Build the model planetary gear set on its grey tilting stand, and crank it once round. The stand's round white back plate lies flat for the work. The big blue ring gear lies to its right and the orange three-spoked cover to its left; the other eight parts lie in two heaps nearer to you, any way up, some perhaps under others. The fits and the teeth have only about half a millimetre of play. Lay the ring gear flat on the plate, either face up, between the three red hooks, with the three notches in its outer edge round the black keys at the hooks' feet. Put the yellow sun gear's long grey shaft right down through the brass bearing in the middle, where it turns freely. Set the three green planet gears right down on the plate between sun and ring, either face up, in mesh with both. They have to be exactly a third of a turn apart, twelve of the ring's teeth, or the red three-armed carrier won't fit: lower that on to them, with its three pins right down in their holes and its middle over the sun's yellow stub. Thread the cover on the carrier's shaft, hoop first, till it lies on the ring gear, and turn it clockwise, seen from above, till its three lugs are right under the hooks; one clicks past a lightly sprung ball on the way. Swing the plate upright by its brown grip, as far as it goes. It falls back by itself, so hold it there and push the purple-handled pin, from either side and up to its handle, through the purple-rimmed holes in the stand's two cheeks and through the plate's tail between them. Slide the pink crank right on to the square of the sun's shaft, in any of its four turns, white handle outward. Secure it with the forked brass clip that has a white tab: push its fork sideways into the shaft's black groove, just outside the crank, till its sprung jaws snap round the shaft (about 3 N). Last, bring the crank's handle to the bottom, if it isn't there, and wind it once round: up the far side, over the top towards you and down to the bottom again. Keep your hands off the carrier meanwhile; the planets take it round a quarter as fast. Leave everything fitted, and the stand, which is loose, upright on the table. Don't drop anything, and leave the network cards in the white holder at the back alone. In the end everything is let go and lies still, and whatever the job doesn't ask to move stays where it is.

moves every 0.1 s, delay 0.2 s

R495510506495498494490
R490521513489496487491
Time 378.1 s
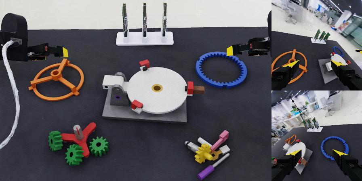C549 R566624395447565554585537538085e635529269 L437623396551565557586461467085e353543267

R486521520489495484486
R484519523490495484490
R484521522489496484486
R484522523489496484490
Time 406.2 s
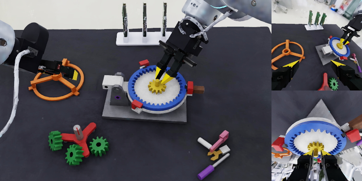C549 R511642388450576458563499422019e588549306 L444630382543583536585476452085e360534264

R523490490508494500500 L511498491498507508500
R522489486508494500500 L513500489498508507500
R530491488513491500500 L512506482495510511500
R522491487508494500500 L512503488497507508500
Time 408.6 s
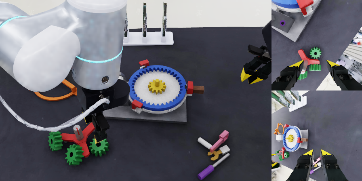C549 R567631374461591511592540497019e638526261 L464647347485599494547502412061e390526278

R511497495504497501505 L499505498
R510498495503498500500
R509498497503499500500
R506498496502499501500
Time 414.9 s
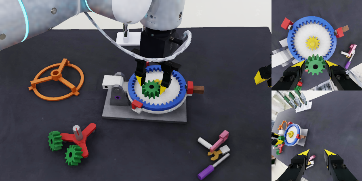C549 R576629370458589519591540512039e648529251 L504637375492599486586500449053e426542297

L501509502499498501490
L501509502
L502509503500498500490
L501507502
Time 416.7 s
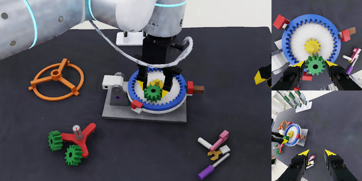C549 R576629370458589519591540512039e648529251 L505643377493599485588500452053e428545299

L500505499
L499504499
L499502500
hold
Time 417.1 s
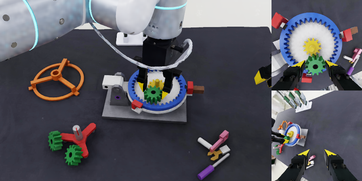C549 R576629370458589519591540512039e648529251 L505645376493599485588499452053e428546299

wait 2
L500502500
L500504500
L500505500
L500506500
L500505500500500500514
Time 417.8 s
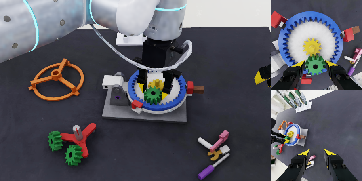C549 R576629370458589519591540512039e648529251 L505645376492599485588500452053e428546300

L499504499500501501506
L499503499
hold
hold
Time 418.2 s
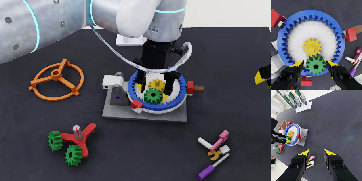C549 R576629370458589519591540512039e648529251 L505647377492599486588500452060e428546300

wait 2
L501493501
L502487502
L503479504
L504475505
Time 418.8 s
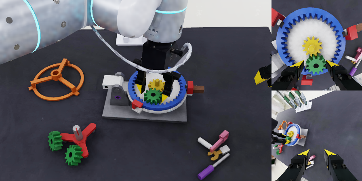C549 R576629370458589519591540512039e648529251 L504646376491598485587500451059e428546300

L496482498502492496500
L488490491504484493500
L475496482503482492500
L470499480502482492500
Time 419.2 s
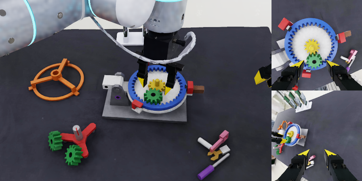C549 R576629370458589519591540512039e648529251 L506640377494599486589499455059e428544298

L469500479502482493500
L470500478502482493500
L471502477502483493500
L470503477502482493500
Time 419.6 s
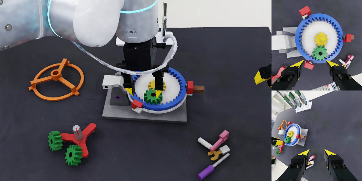C549 R576629370458589519591540512039e648529251 L498639371509599493598490483059e408535291

L469505476502482492500
L468506474502482492500
L467507473501482493500
L467508473502482493500
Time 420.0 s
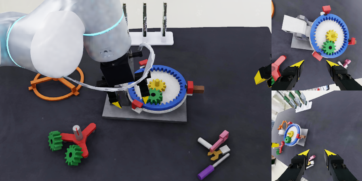C549 R576629370458589519591540512039e648529251 L489640363521598502597478508059e393530283

L468509474502482493500
L467510472502482493500
L467510473502482493504
L468510472501482493500
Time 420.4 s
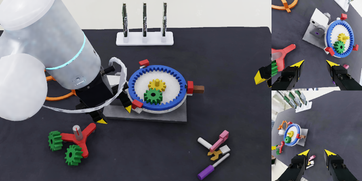C549 R576629370458589519591540512039e648529251 L479642355530594514589467531059e382526273

L468511473501481493500
L469511473502482493500
L469511472502482493500
L469511473501481493500
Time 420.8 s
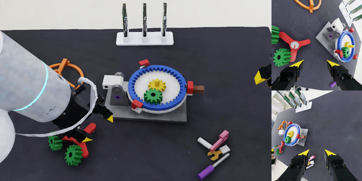C549 R576629370458589519591540512039e648529251 L468645347535590527574456551062e374525264

L479509482500489497500
L482508484501491497500
L484503488502489495500
L482508483500490496500
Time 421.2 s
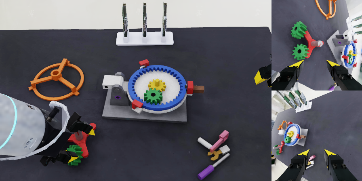C549 R576629370458589519591540512039e648529251 L459648339536586537558449564062e371523259

L488505490500494498500
L490504491500495499505
L492502493501494498505
L492504492501494498500
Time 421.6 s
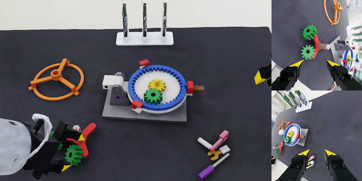C549 R576629370458589519591540512039e648529251 L454649335535583542547445569063e372522258

L493505493500495499500
L494505493500497500500
L495502494501498499500
L496502495500497499500
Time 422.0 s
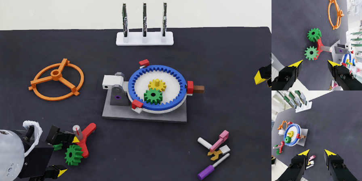C549 R576629370458589519591540512039e648529251 L451650333534582546540443572066e374521258

L495503495500496499500
L496502496500497499500
L498503496
hold
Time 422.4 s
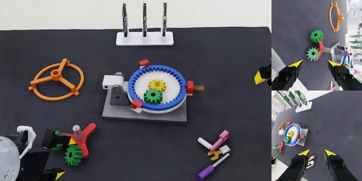C549 R576629370458589519591540512039e648529251 L449650331533581549536441573066e376520259

hold
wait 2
L495510509501503500500
L490520518502507499500
L491525522500504499500
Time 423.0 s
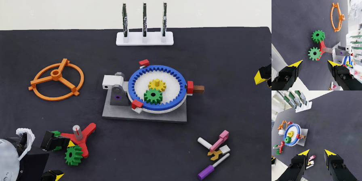C549 R576629370458589519591540512039e648529251 L449651331534581548537441572066e376521260

L495524522
L503520515
L506518508
L504511503500501500460
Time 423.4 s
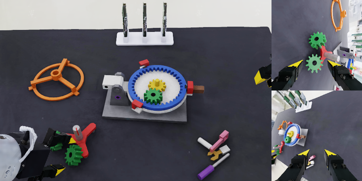C549 R576629370458589519591540512039e648529251 L447659338537580548540440570066e370530269

L501506501500500500460
L499502501500500500460
L499502500499500500460
L499501500499500500460
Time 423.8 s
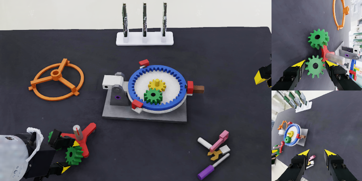C549 R576629370458589519591540512039e648529251 L449662339537580548540440569053e373532274

L498494500
L498488500
L499478501
L500470503
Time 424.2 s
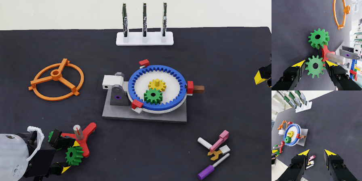C549 R576629370458589519591540512039e648529251 L449662339537580546540441570053e371532272

L501476503
L500486504
L500496502
L500498501
